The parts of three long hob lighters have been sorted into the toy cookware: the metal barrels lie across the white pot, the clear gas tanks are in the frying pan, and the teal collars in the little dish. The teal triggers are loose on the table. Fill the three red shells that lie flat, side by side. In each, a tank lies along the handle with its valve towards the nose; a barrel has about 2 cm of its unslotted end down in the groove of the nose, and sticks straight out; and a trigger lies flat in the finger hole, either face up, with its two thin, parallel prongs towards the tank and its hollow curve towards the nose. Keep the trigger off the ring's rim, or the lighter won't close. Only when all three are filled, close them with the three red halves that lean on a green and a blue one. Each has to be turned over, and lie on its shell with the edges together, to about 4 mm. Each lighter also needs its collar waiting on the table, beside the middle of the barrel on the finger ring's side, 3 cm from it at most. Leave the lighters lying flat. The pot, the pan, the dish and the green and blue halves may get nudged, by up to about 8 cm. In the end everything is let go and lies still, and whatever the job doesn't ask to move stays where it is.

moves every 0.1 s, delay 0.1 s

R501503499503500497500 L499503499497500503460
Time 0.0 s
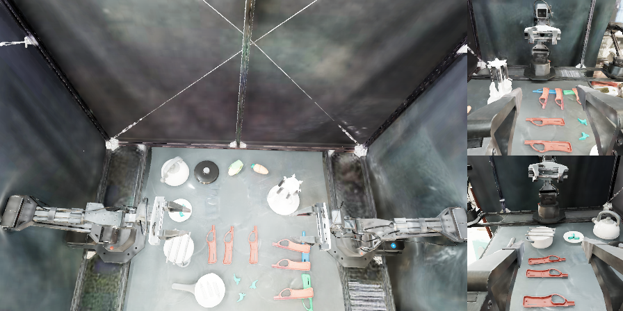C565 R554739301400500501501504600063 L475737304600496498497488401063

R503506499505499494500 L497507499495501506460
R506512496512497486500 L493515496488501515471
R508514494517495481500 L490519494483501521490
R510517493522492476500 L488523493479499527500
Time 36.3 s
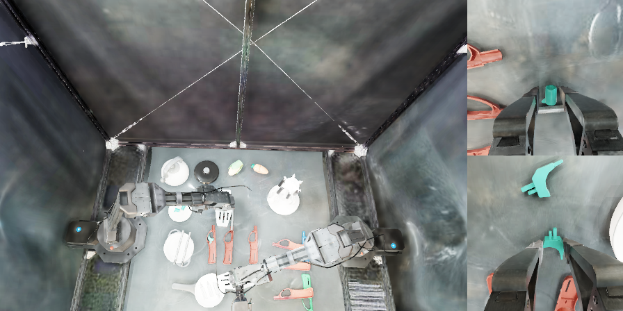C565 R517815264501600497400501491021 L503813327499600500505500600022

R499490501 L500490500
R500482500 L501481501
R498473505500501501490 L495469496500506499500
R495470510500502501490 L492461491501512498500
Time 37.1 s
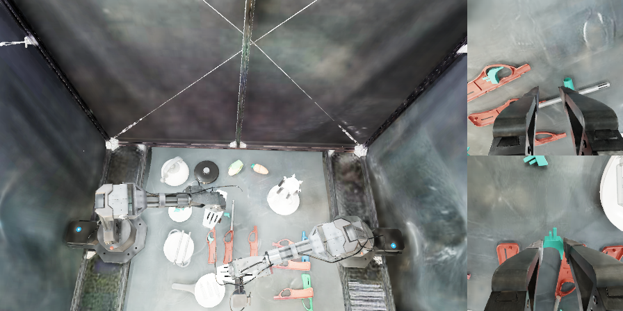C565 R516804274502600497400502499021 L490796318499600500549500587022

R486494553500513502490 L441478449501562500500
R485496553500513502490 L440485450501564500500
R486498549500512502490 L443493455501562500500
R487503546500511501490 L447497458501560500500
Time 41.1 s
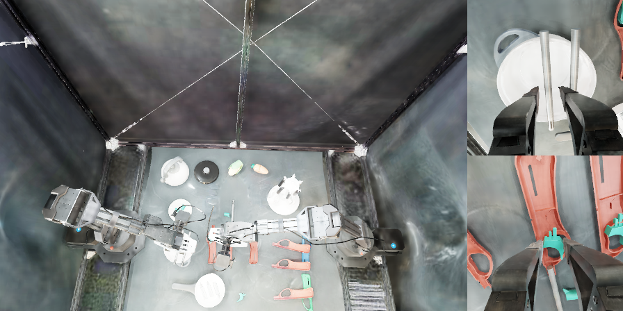C565 R508814300500600497402501522021 L459800292501600501598499480022

hold
hold
hold
hold
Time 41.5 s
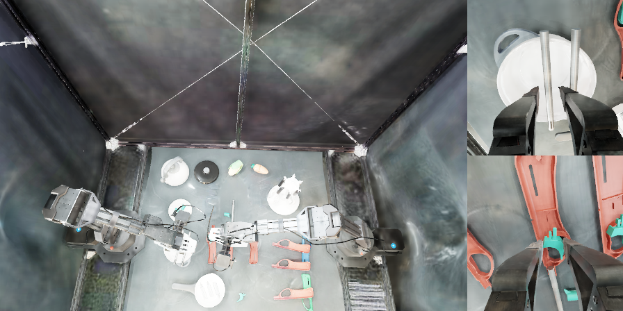C565 R508814300500600497402501522021 L459800292501600501598499480022

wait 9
R499499500500500501514 L500500500500500500478
R499499500500500501511 L499500500500500500478
R500500499500500501507 L499500500500500500491
L500500499500500500494
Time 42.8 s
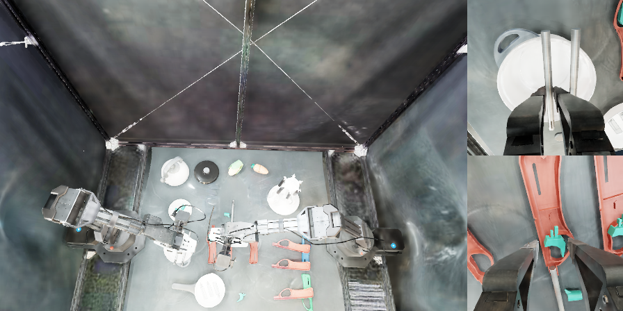C565 R509815300500600497402501522031 L459799292501600501598499480006

L500500499500500500494
R498497499 L500500500500500500494
R498488500 L500492500
R499480500 L500485500
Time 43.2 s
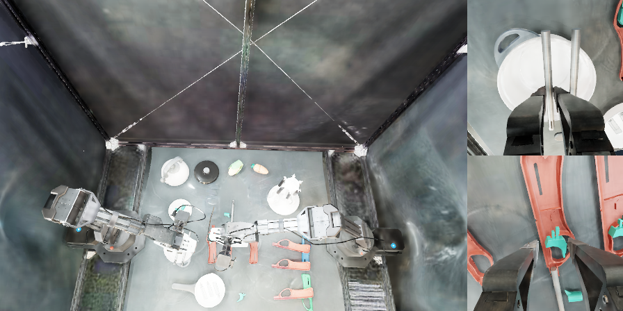C565 R509814300500600497402501522031 L459799292501600501598499481006

R500473497500502500500 L503478501500505500494
R498468493500504501500 L508474502500511499494
R499473483500508501500 L514478508500525499494
R500479474500511501500 L518484514500535499494
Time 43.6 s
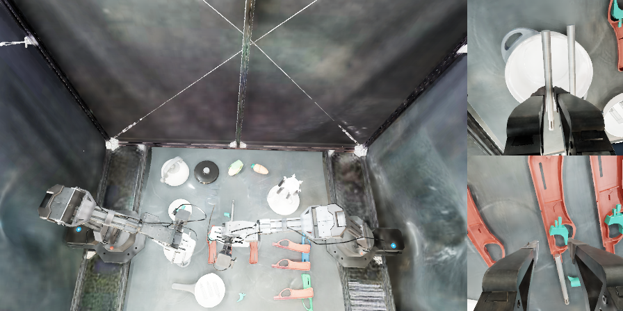C565 R510806298501600497404502528031 L459793292500600501594500465006

R501485466500513502500 L521490518500543499494
R502489462500515502500 L523494520500548500494
R504492462501515501500 L525495521500551499494
R507496462501515500500 L525496521500551499494
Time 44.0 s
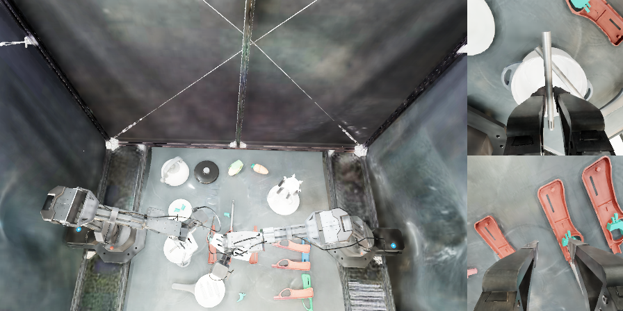C565 R511802286499600497412501547031 L465791299501600500556500417006

R507497463500515500500 L526497521500552499494
R507498464500516500500 L526498521500552499494
R507499464500516500500 L526498521500553499494
R508501463500516500500 L526499522500553499494
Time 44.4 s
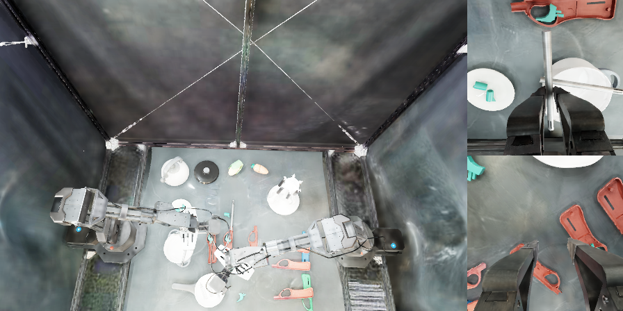C565 R513802274499600498424501565031 L472791306500600499489500401006

R507502462500516500500 L526501522500553499494
R507503463500516500500 L526501522500553499494
R506505463501516500500 L526502522500553498494
R505507463501516500500 L527502522499553498494
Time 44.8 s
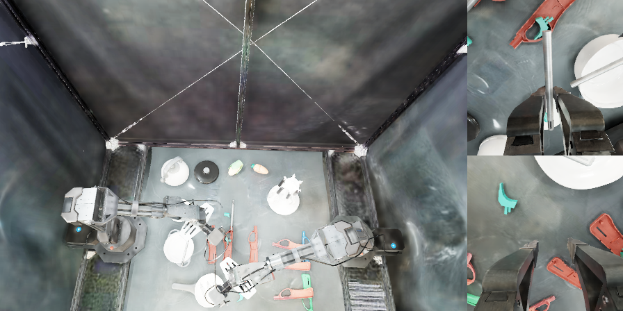C565 R517802261499600498440501580031 L479792313499600499427499432006

R503509464500514500500 L525514521499550498494
R503511466500513500500 L523525520500546498494
R501509476500510500500 L519524514500533498494
R500509483501506500500 L515516511500522498494
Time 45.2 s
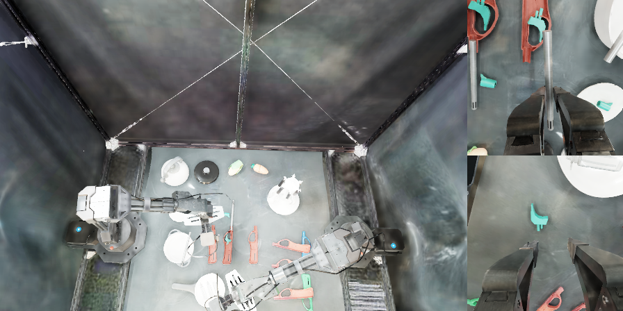C565 R519803250499600499455500589031 L485800318498600498401498484006

R498506491 L511507507499510498494
R497505496 L508500505499503497494
R496505498 L507497503
R496505499 L506497501
